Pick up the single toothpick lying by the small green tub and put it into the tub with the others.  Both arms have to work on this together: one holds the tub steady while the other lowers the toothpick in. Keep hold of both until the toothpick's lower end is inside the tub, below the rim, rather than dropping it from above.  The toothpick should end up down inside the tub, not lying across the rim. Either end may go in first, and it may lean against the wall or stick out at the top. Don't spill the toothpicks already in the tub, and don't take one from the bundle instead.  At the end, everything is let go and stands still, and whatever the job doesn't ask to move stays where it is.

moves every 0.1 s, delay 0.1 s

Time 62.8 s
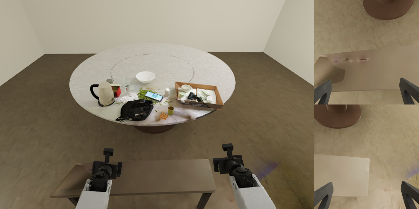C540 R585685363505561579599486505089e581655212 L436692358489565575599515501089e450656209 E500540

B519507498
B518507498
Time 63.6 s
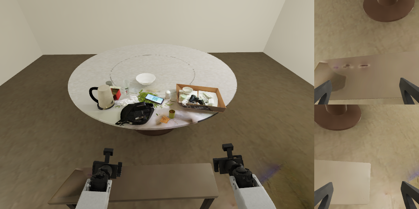C540 R585685363505561579599486505089e581655212 L436692358489565575599515501089e450656209 E500540

B519507499
B519507499
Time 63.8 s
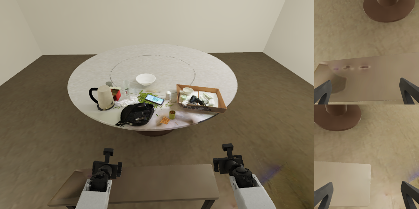C540 R585685363505561579599486505089e581655212 L436692358489565575599515501089e450656209 E500540

B519507498
B518507498
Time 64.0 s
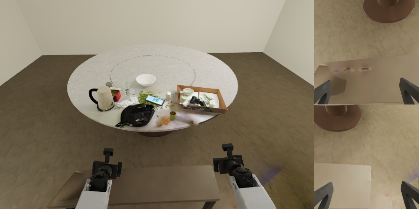C540 R585685363505561579599486505089e581655212 L436692358489565575599515501089e450656209 E500540

B518508498
B518508499
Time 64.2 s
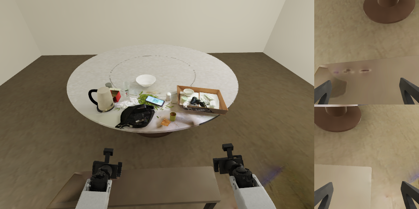C540 R585685363505561579599486505089e581655212 L436692358489565575599515501089e450656209 E500540

B518508499
B519507499
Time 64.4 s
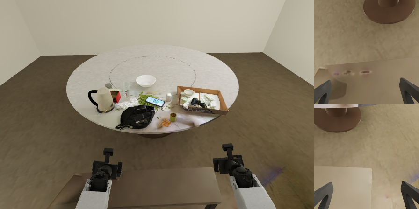C540 R585685363505561579599486505089e581655212 L436692358489565575599515501089e450656209 E500540

B519507498
B519507498
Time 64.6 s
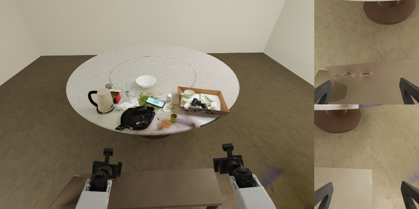C540 R585685363505561579599486505089e581655212 L436692358489565575599515501089e450656209 E500540

B518507498
B518508499
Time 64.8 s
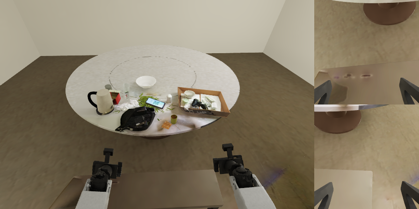C540 R585685363505561579599486505089e581655212 L436692358489565575599515501089e450656209 E500540

B518508499
B518508499
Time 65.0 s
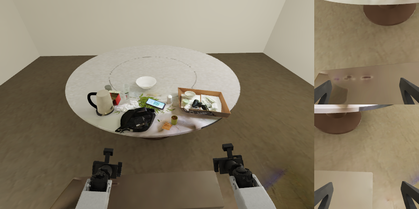C540 R585685363505561579599486505089e581655212 L436692358489565575599515501089e450656209 E500540

B519507498
B519507498
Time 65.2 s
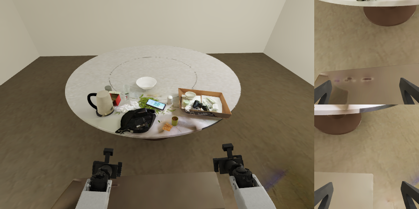C540 R585685363505561579599486505089e581655212 L436692358489565575599515501089e450656209 E500540

B519507498
B518507499
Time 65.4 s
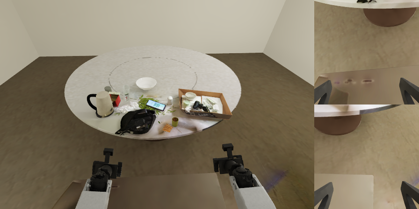C540 R585685363505561579599486505089e581655212 L436692358489565575599515501089e450656209 E500540

B518507499
B518508498
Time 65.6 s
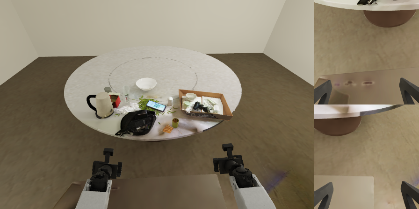C540 R585685363505561579599486505089e581655212 L436692358489565575599515501089e450656209 E500540

B518508498
B519508498
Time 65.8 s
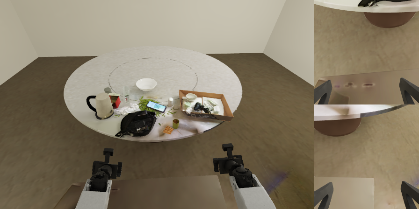C540 R585685363505561579599486505089e581655212 L436692358489565575599515501089e450656209 E500540

B519507499
B519507499
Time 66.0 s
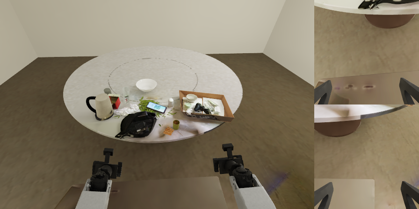C540 R585685363505561579599486505089e581655212 L436692358489565575599515501089e450656209 E500540

B518507499
B518507498
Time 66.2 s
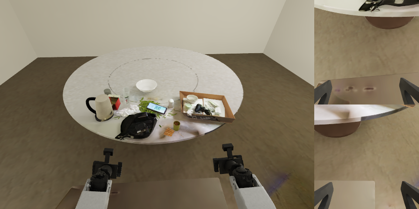C540 R585685363505561579599486505089e581655212 L436692358489565575599515501089e450656209 E500540

B518508498
B518508498
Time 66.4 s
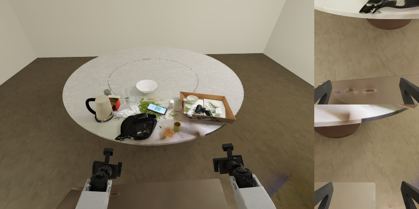C540 R585685363505561579599486505089e581655212 L436692358489565575599515501089e450656209 E500540

B519508499
B519507499
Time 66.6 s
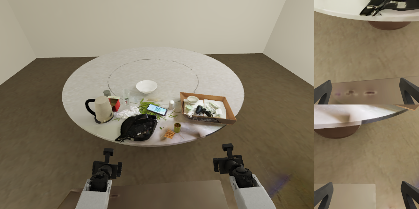C540 R585685363505561579599486505089e581655212 L436692358489565575599515501089e450656209 E500540

B519507499
B519507498
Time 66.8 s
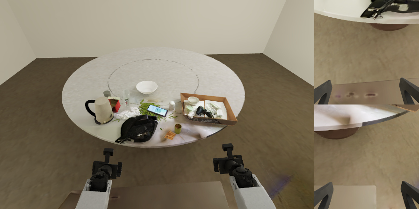C540 R585685363505561579599486505089e581655212 L436692358489565575599515501089e450656209 E500540

B518507498
B518508498
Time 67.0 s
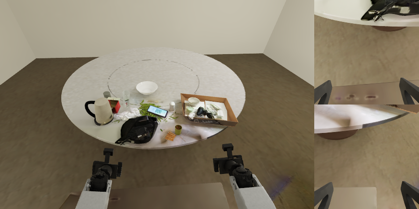C540 R585685363505561579599486505089e581655212 L436692358489565575599515501089e450656209 E500540

B518508498
B518508499
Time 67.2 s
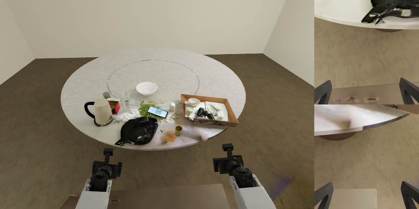C540 R585685363505561579599486505089e581655212 L436692358489565575599515501089e450656209 E500540

B518507499
B519507499
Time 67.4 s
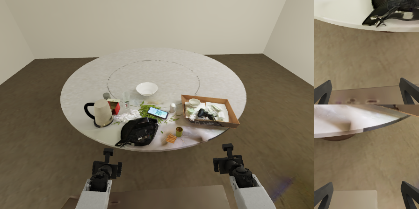C540 R585685363505561579599486505089e581655212 L436692358489565575599515501089e450656209 E500540

B519507498
B519507498
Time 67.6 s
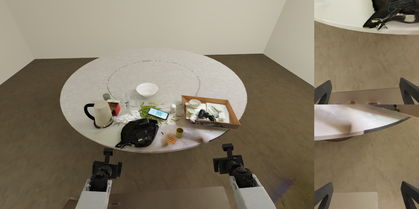C540 R585685363505561579599486505089e581655212 L436692358489565575599515501089e450656209 E500540

B518508498
B518508498
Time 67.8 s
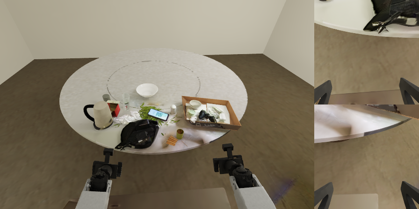C540 R585685363505561579599486505089e581655212 L436692358489565575599515501089e450656209 E500540

B518508499
B518507499
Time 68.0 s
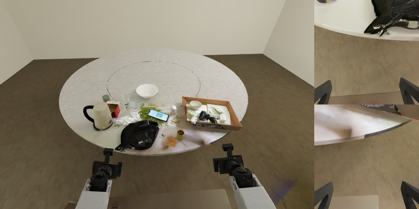C540 R585685363505561579599486505089e581655212 L436692358489565575599515501089e450656209 E500540

B519507499
B519507499
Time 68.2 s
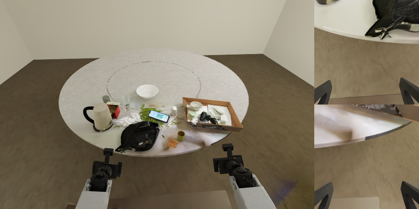C540 R585685363505561579599486505089e581655212 L436692358489565575599515501089e450656209 E500540

B519507498
B519508498
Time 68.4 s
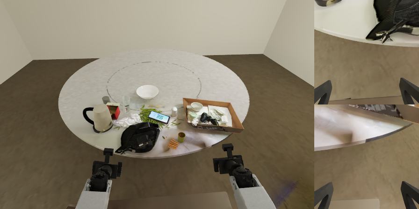C540 R585685363505561579599486505089e581655212 L436692358489565575599515501089e450656209 E500540

B518508498
B518508498
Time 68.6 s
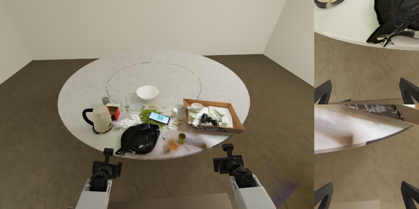C540 R585685363505561579599486505089e581655212 L436692358489565575599515501089e450656209 E500540

B518507499
B518507499
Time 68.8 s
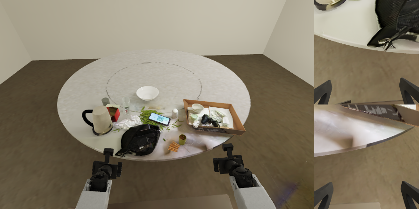C540 R585685363505561579599486505089e581655212 L436692358489565575599515501089e450656209 E500540

B518507499
B518507498
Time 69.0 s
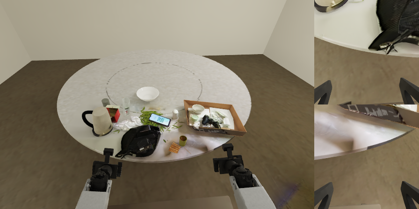C540 R585685363505561579599486505089e581655212 L436692358489565575599515501089e450656209 E500540

B519508498
B519508498
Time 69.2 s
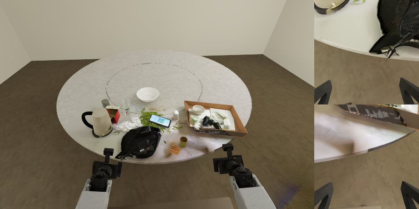C540 R585685363505561579599486505089e581655212 L436692358489565575599515501089e450656209 E500540

B514506499
B509504500
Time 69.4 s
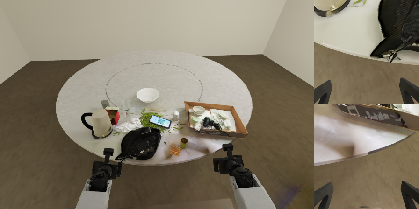C540 R585685363505561579599486505089e581655212 L436692358489565575599515501089e450656208 E500540

B505503500
hold
